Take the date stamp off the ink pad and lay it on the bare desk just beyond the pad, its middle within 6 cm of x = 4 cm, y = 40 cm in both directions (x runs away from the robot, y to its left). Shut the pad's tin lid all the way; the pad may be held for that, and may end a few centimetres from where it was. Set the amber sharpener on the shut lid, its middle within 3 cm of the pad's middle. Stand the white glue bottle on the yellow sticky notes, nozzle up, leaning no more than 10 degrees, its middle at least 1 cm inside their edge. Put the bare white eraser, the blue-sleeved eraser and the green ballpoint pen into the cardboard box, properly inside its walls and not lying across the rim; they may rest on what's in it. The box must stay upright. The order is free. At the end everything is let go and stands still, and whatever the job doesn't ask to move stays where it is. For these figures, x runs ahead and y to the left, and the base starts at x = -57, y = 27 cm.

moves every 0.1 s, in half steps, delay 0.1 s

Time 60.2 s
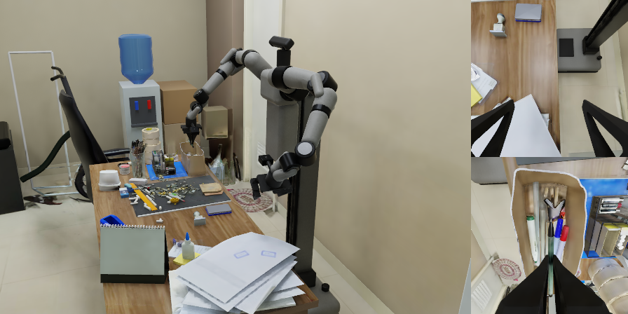C520 R439681783500600500405500470006e500571814 L526664593480582553594501533089e574570619

R500522494
R496504499
R496496499
R498496499
hold
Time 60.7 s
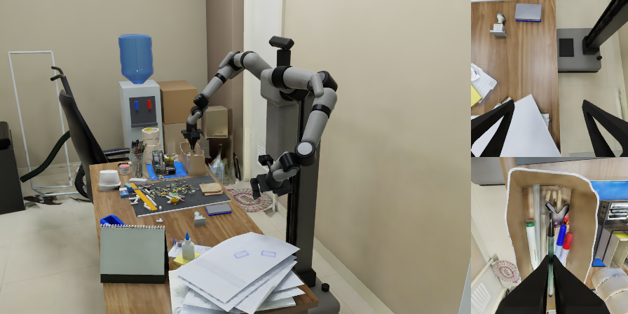C520 R440686782500600500405500470006e498575814 L526664593480582553594501533089e574570619

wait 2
R501516498
R501534498
R503546497
R505548498
R501544498
R502544501
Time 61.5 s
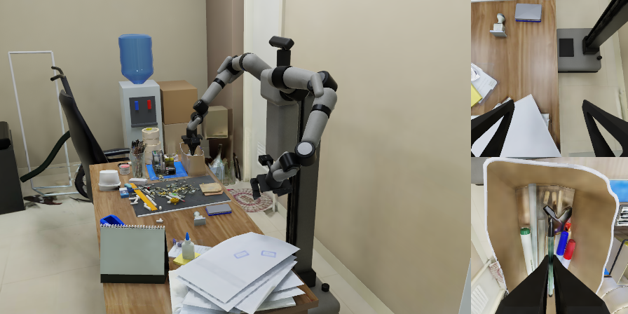C520 R439695782499600500405499469006e495581812 L526664593480582553594501533089e574570619

R503536499
R503528499
R501520498
R500516500
R501510498
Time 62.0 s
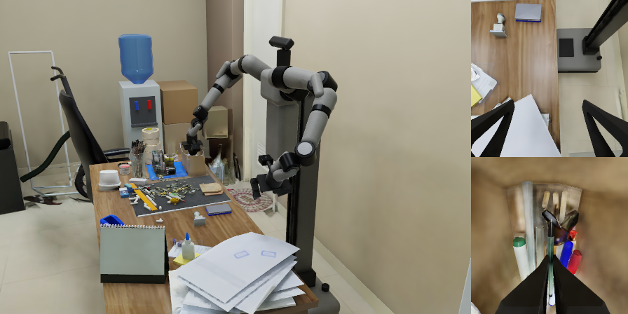C520 R440702782500600500405499469006e494586811 L526664593480582553594501533089e574570619

hold
R500500500500500500515
R499500502500500500515
R499500502500500500511
hold
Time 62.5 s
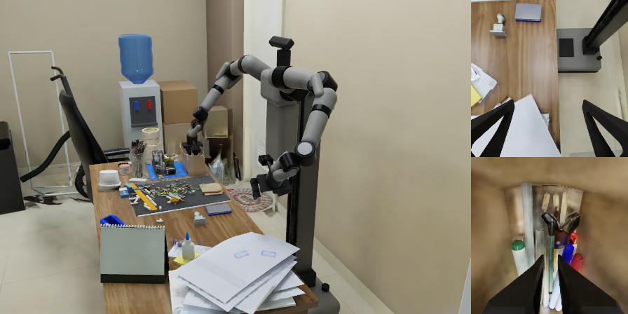C520 R440702782500600500405500469019e493587811 L526664593480582553594501533089e574570619

hold
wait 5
R500472500
R500446500
R497410501
R498388506
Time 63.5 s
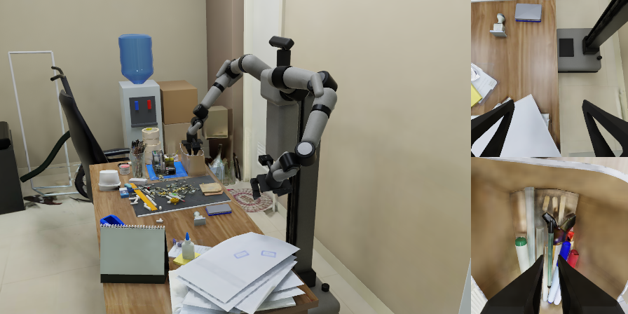C520 R440697781499600499405499468019e494583812 L526664593480582553594501533089e574570619

R499386480500502500529
R497394454500502500529
R496434411501502498516
R496468380
R498492357
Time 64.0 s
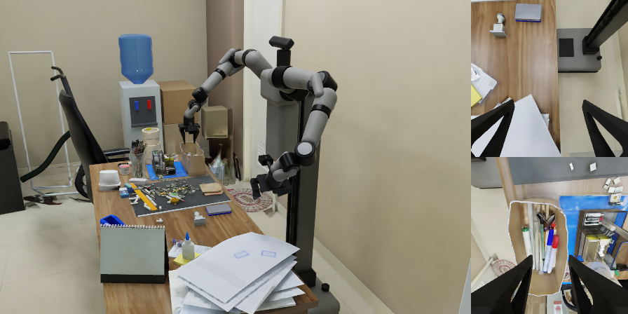C520 R437675770499600500405499470047e497573812 L526664593480582553594501533089e573570619

R498494351
R489498358494508500500
R490502356487518500500
R492516361485526499500
R497530367486528497500
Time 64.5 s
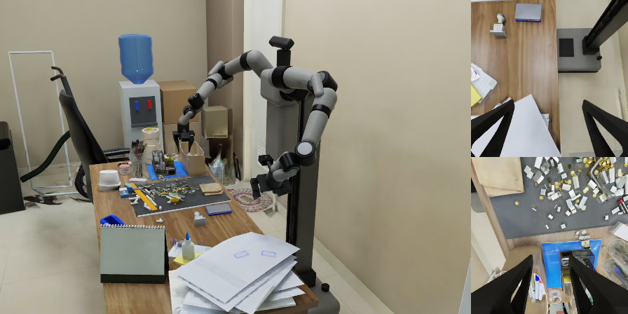C520 R433675732498600494402496482047e482591797 L526664593480582553594501533089e574570619

R500534364485528495500
R501532362485528495500e474598408
R501530362484528496500
R502534363484526496500
R500534368484526496500
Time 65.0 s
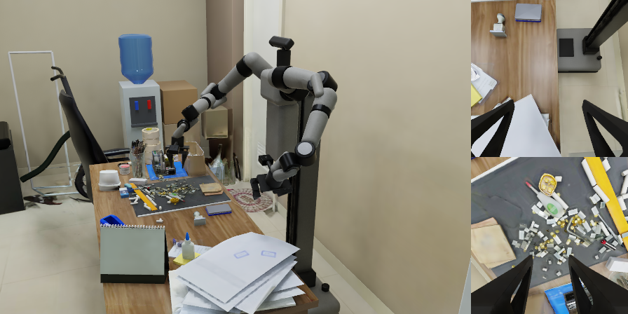C520 R430683702496598483400497506047e475611777 L526664593480582553594501533089e574570619

R498532370484528496500
R503548401489520496500
R509564433493512495500
R509560469497504497500
R505546491
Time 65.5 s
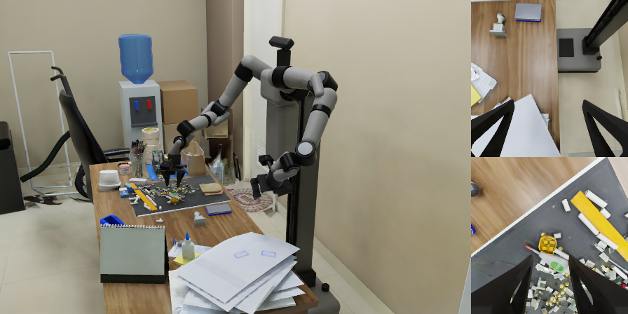C520 R429695678494596474403500523047e478626754 L526664593480582553594501533089e574570619

R503520499
hold
R499494496
R499494497
R498494499
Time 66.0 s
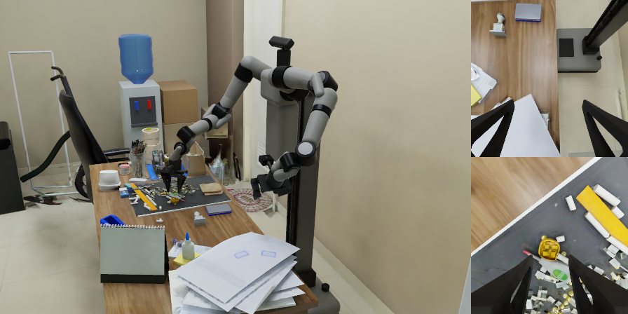C520 R430700678494597475403500524047e480628753 L526664593480582553594501533089e574570619

R498494499
R500498500
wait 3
R504512506
R507528511
R505524508
R504524506
R499524502
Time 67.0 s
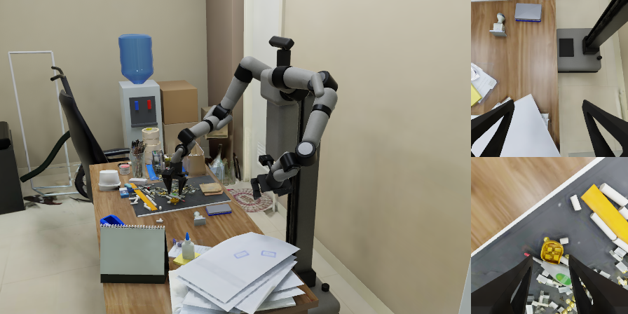C520 R430703678494596474403500523047e481629753 L526664593480582553594501533089e574570619

R499520502
R504516495
R500512494
R501514496
R503514497
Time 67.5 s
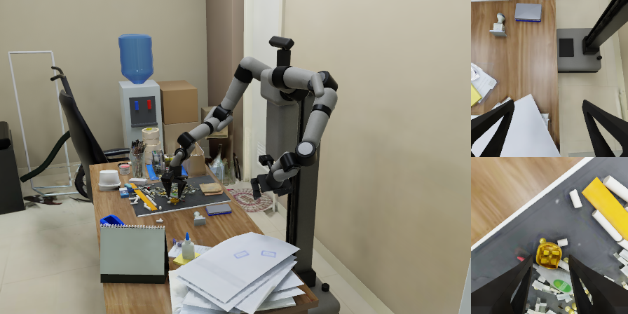C520 R430707678494596474403500523047e481630751 L526664593480582553594501533089e574570619

R502516494
R500514494
R501508496
hold
R502502501500500500460
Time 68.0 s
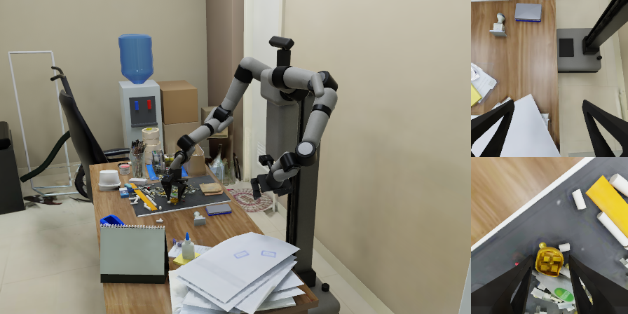C520 R430710678494596474403500524047e482630749 L526664593480582553594501533089e574570619

R502502501500500500460
R500500500500500500466
R500500500502500501465
R499500502502500501465
hold
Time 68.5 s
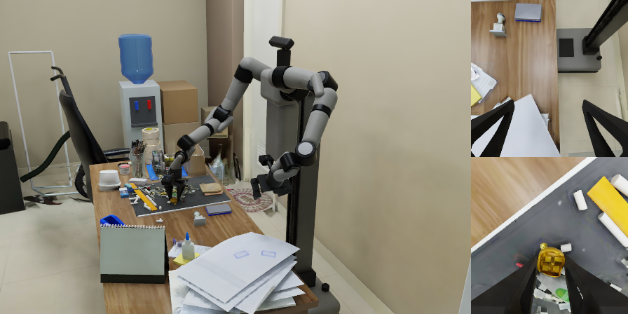C520 R430710677494596474403501524035e482630750 L526664593480582553594501533089e574570619

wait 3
R499474502
R499450502
R524426487498492499490
R547420481498486499490
R590452469501476498490
R615482465501468498490
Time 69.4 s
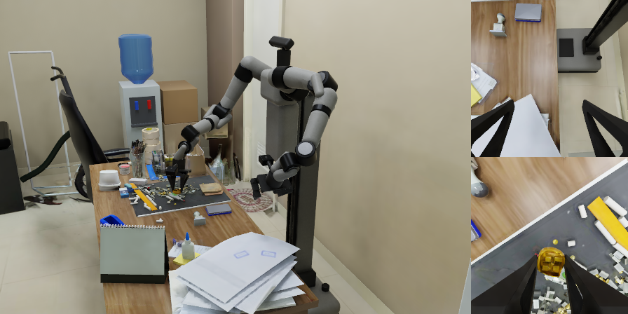C520 R438695673494596474401498514035e481628753 L526664593480582553594501533089e574570619

R629496461501464496490
R626498463501466496490
R622494461501466498490
R620490456501466498490
R602500458499472497490
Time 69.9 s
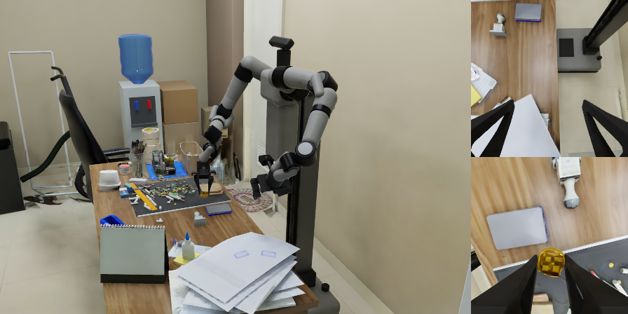C520 R471697663505597475402500482035e482629753 L526664593480582553594501533089e574570619

R576512466498478499490
R542528483500488500490
R523540495e508504490
R504524499e502498494
R506504500
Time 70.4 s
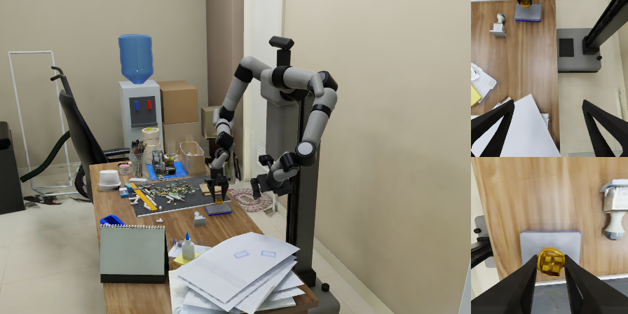C520 R481703660506597476404500473035e484631748 L526664593480582553594501533089e574570619

R506492496
R506494496
R505496498
R505496498
R504496499
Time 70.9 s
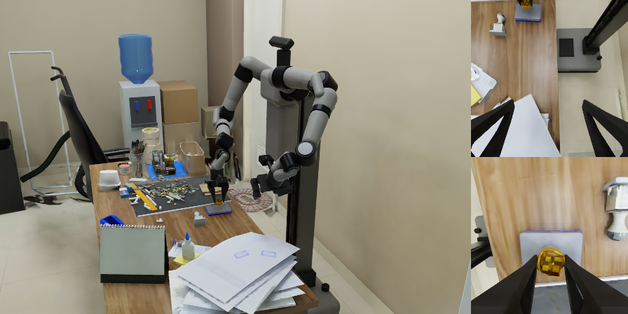C520 R481703659507597476404500473035e484630748 L526664593480582553594501533089e574570619

R504496499
hold
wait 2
R498508499
R496518501
R495522502
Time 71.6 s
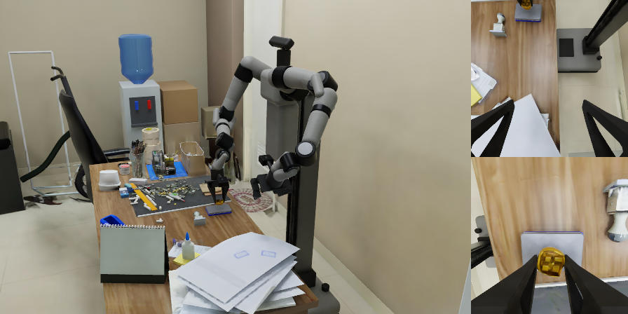C520 R481703659507597475404500472035e484630748 L526664593480582553594501533089e574570619

R494520504
R496516501
R497512501
R497508501
R497506501
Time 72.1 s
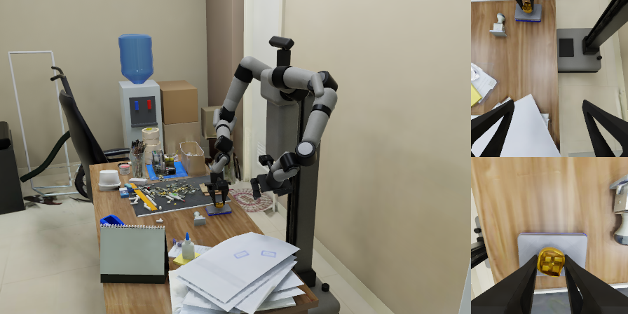C520 R481706659508597475404501472035e485631748 L526664593480582553594501533089e574570619

R495504502500500500520
R496504501500500500520
R495504502500502500517
R494504504
hold
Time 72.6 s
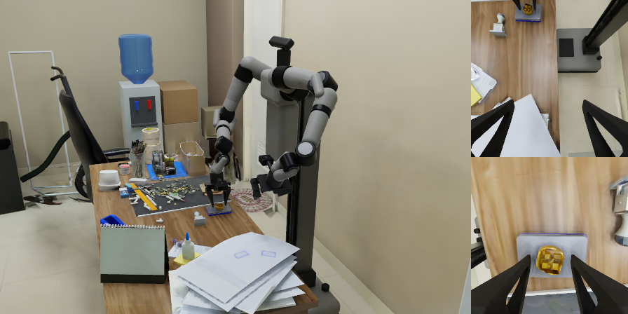C520 R481707659508596475404501472053e485631748 L526664593480582553594501533089e574570619

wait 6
R500472500
R500446500
R491420518502492505500
R484412539508486507500
R465440585517472517500
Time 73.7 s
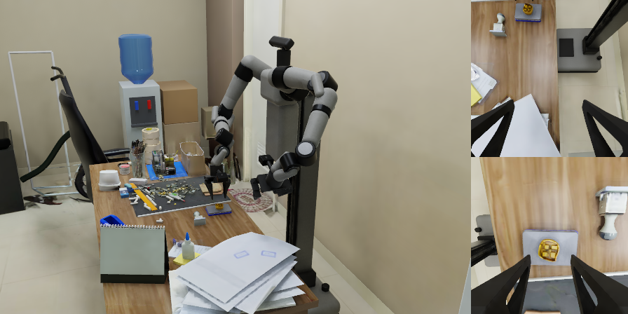C520 R480696660507597475405499469053e482626751 L526664593480582553594501533089e574570619

R452466615522460523500
R444484633525456526500
R438480631524456528500
R442482626524456528500
R442486626525456526500
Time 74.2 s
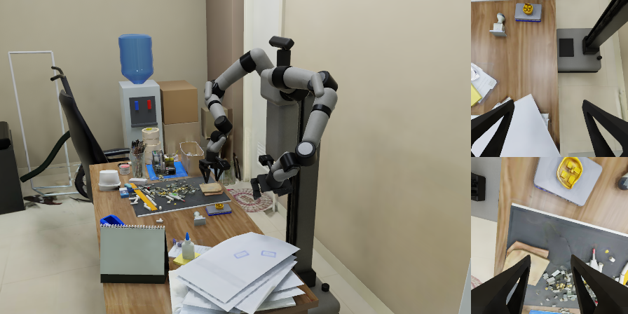C520 R470690689493600494424491435053e472601765 L526664593480582553594501533089e574570619

R444494626523456525500
R444496625523458525500
R450502620523460525500
R449504611520458526500
R452506598518464521500
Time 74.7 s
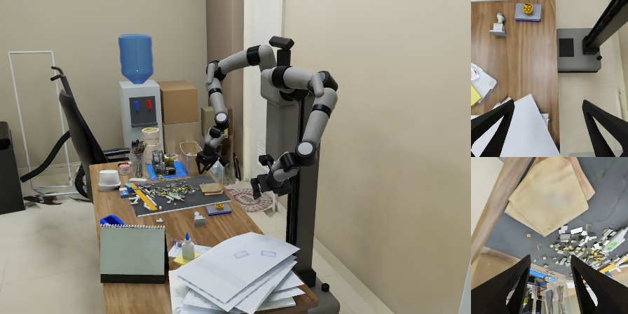C520 R458692720471595507459494409053e474581776 L526664593480582553594501533089e574570619

R457504584515474518500
R468498554508480513500
R479498539507486509500
R489496519504494506500
R494496506e505502515
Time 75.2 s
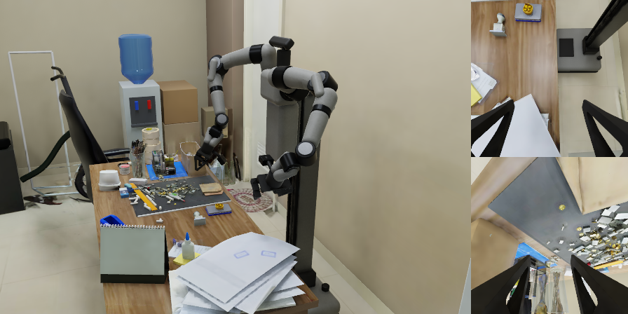C520 R451694736458590510478500402053e476576779 L526664593480582553594501533089e574570619

R497496501e503504514
R504500506
R511502504
R509500503
R506498500
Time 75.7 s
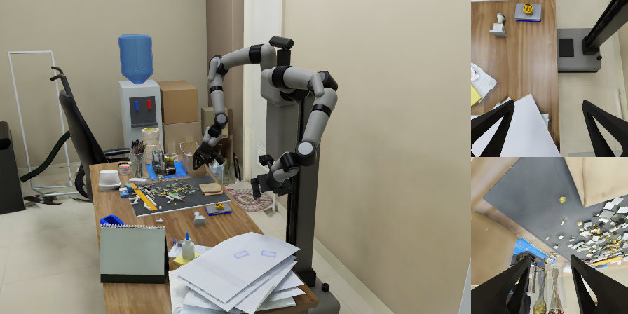C520 R449693736456589509479499402053e477576780 L526664593480582553594501533089e574570619

R504498501
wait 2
B506499500
B511499500
B516499500
B519499500
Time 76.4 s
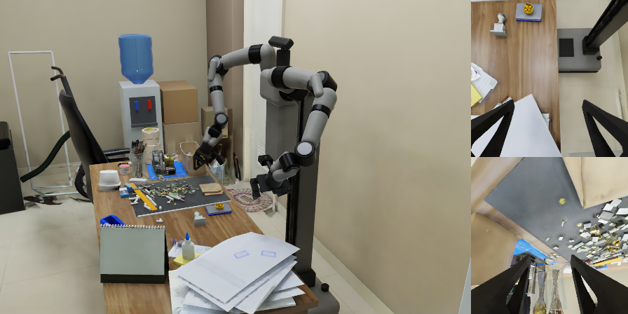C520 R449693736457590509479500402053e476576780 L525664592480582553594501533089e573570618

B519499500
B519499500
B519499500
B519499500
B519499500
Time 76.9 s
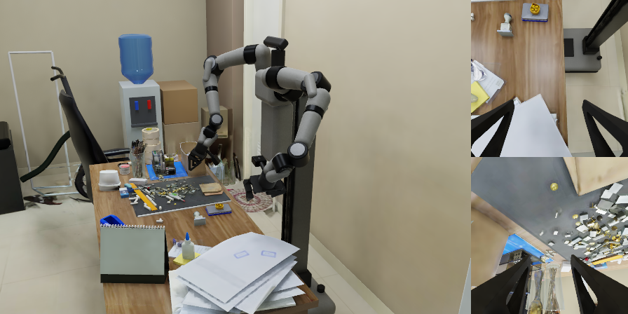C520 R443693734457590509479500402053e470576778 L519664590480582553594501533089e567570616

B519499500
B519499500
B519499500
B519499500
B520499500
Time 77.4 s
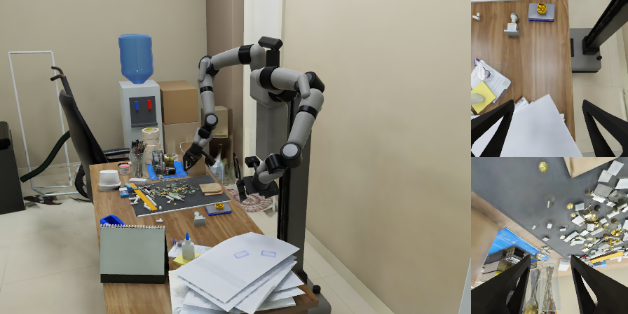C520 R437693732457590509479500402053e464576776 L514664588480582553594501533089e561570614

B520499500
B520499500
B519499500
B519499500
B519499500
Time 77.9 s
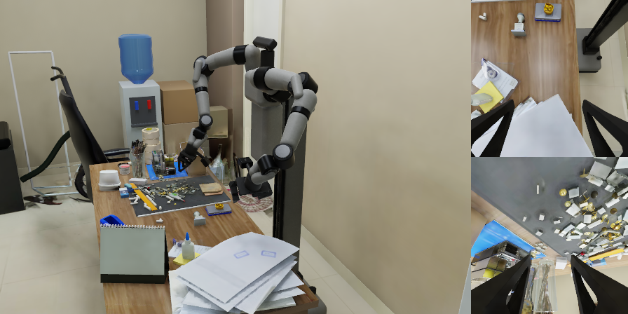C520 R431693730457590509479500402053e458576774 L508664586480582553594501533089e555570612

B519499500
B519499500
B519499500
B519499500
B520499500
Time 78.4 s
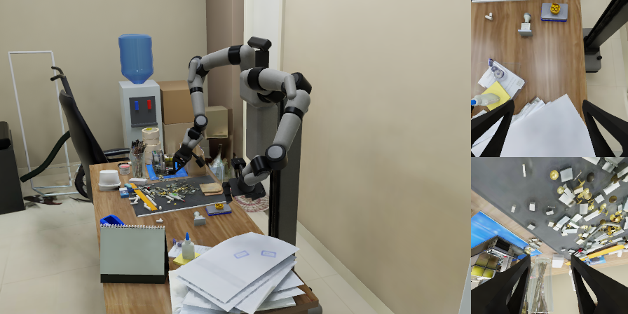C520 R425693727457590509479500402053e452576772 L501664584480582553594501533089e549570610

B520499500
B520499500
B519499500
B519499500
B519499500
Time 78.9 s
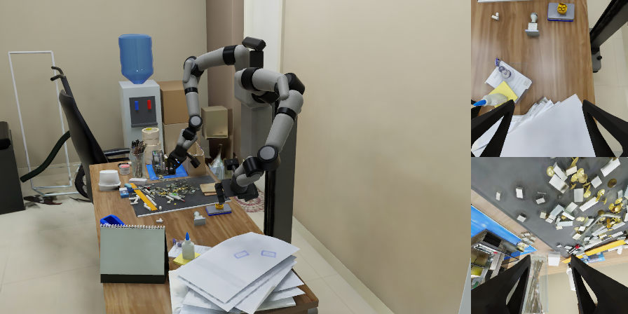C520 R420693725457590509479500402053e447576770 L496664582480582553594501533089e544570608

B519499500
B519499500
B519499500
B519499500
B519499500
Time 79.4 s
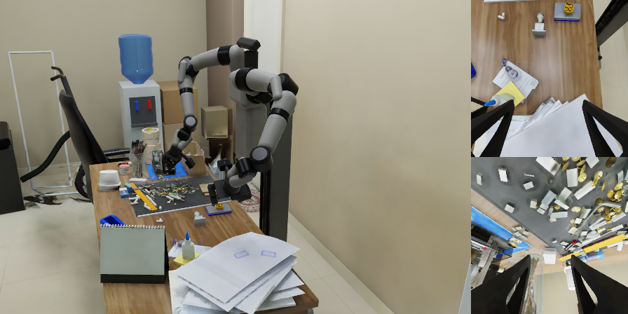C520 R413693723457590509479500402053e440576767 L490664579480582553594501533089e537570606

B519499500
B520499500
B520499500
B520499500
B519499500
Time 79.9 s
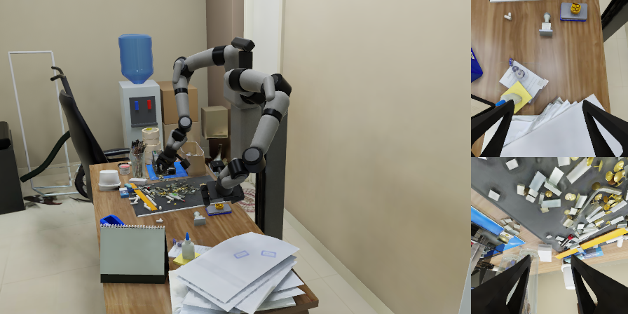C520 R408693721457590509479500402053e435576766 L484664577480582553594501533089e532570604

B519499500
B519499500
B514499500
B509499500
B505499500
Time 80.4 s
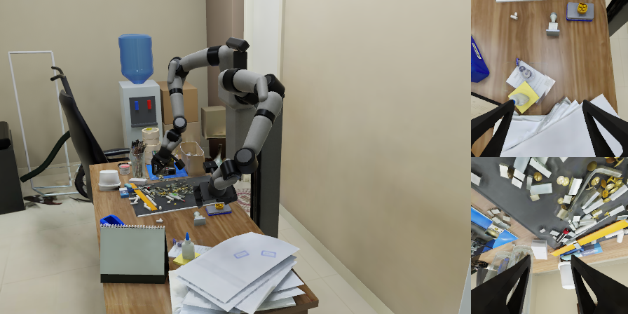C520 R403693719457590509479500402053e430576764 L479664576480582553594501533089e527570602

hold
hold
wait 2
R484494514
R471488528500502500500
R451486542500506500500
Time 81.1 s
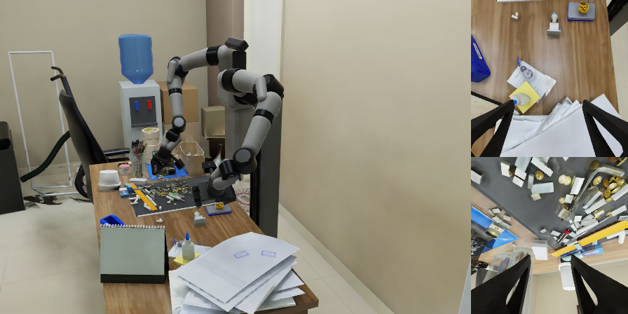C520 R402693721458590509479500402053e429576764 L478664575480582553594501533089e526570602

R436484547499506502500e518490538
R448508539e509512529
R467536533
R496548518
R499536497
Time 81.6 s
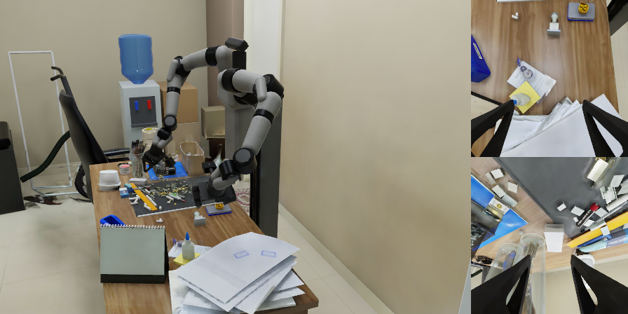C520 R391695731458590512474501403053e431576770 L478664575480582553594501533089e526570602

R494516487
R492504493
R496500494
R496500494
R496500494
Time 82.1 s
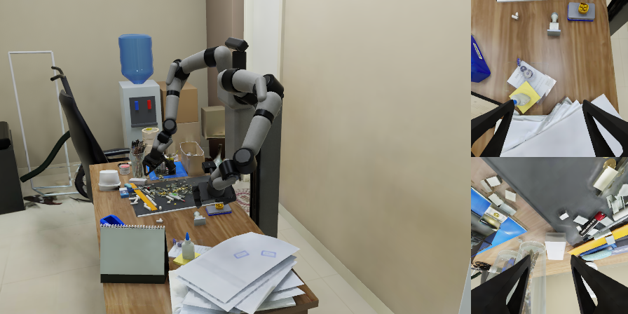C520 R391699731458590511475501403053e430580769 L478664575480582553594501533089e526570602

R498498495
hold
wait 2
R492514497
R485528495
R488532498
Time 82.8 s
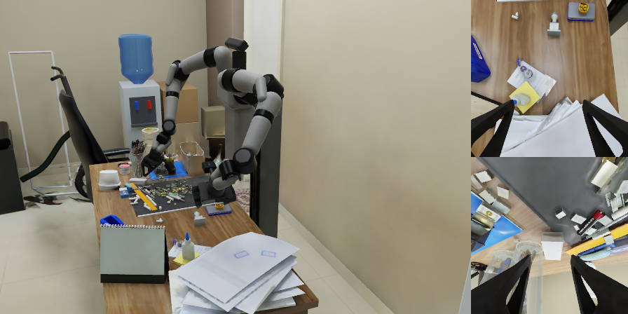C520 R388701730457590511475500403053e430581768 L478664575480582553594501533089e526570602

R494530500
R496518501
R496514501
R496514501
R497510501
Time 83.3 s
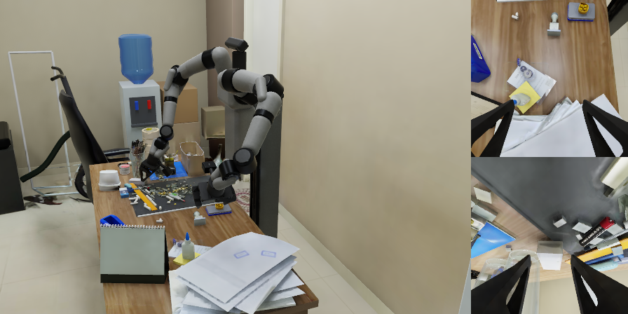C520 R386706730458590511475500403053e428586766 L478664575480582553594501533089e526570602

R499510502
R496510501
R495510502
R497510501
R496512501
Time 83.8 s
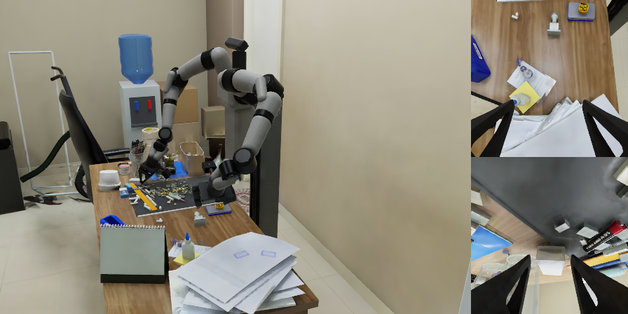C520 R385709730458590511475500403053e428589765 L478664575480582553594501533089e526570602

R496512501
R500506500
hold
R500498500500502500460
R502498501500502500460
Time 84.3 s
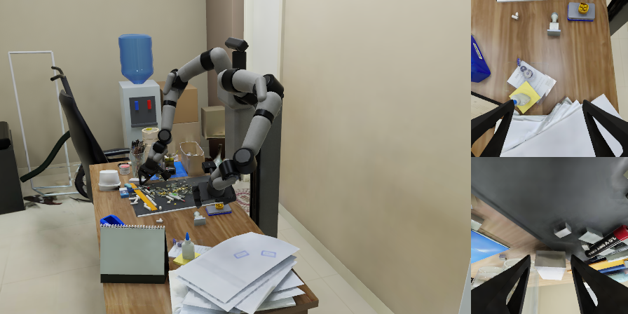C520 R384711730458590511475500403046e428590764 L478664575480582553594501533089e526570602

R502498501500502500462
R502498501500500500465
R502498501500500500465
R501498503500500500465
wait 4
R510474495
R519450494
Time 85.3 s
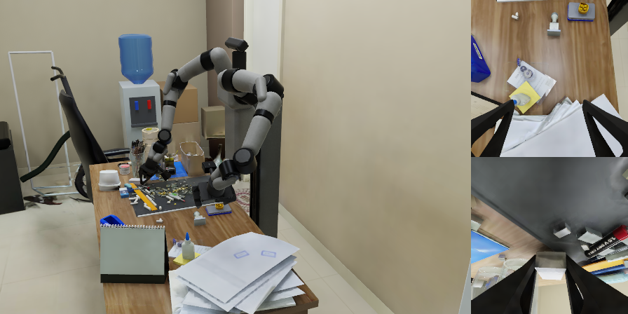C520 R385710729458590510476500403035e428589765 L478664575480582553594501533089e526570602

R528420499500508500490
R531402509500516500490
R553400513494534494490
R565402519487552489490
R576412530486560486490
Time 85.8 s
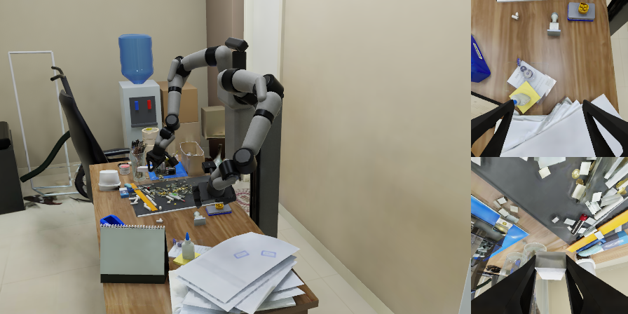C520 R401689728467594512456497410035e435574774 L478664575480582553594501533089e526570602

R577418534488560487490
R588436545486560484490
R596448552486560484490
R597464567486560484490
R597474573486560484490
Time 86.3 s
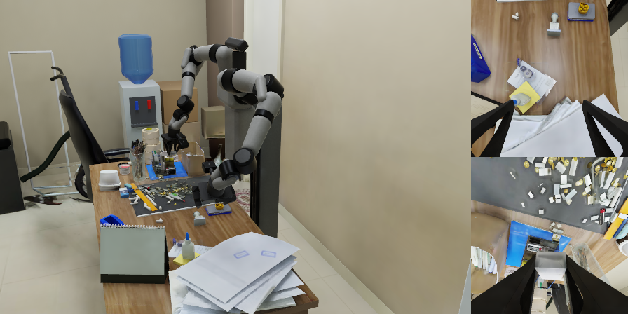C520 R425674738489599511417497445035e453563789 L478664575480582553594501533089e526570602

R577484598491550488490
R562488612495536492490
R525490624496518499490
R496490635501508503490
R486494646503506503490
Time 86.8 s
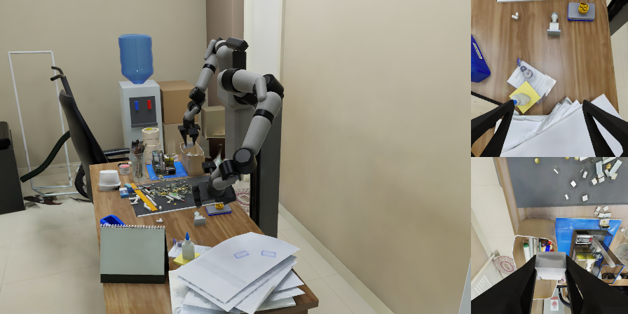C520 R439672761499600507406501467035e479556798 L478664575480582553594501533089e526570602

R491496637
R494508617e515482495
R491518597e476486496
R515540552
R517544523
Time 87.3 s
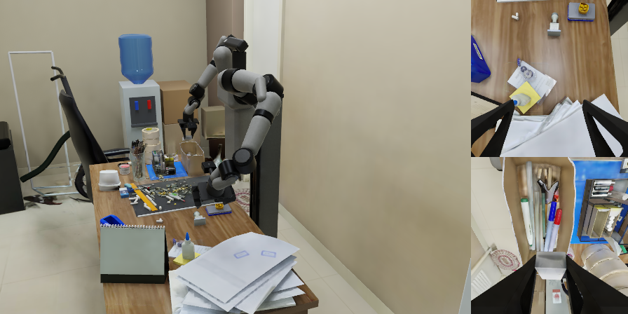C520 R435674789496600508405499469035e490553798 L478664575480582553594501533089e526570602

R500524500
R499508504
R499500508
R499500510
R499500510
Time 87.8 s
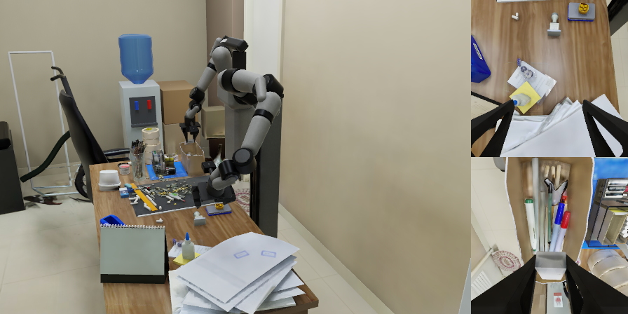C520 R437678789498600507405500468035e485554798 L478664575480582553594501533089e526570602

R500498506
hold
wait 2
R502518501
R503536503
R506546502
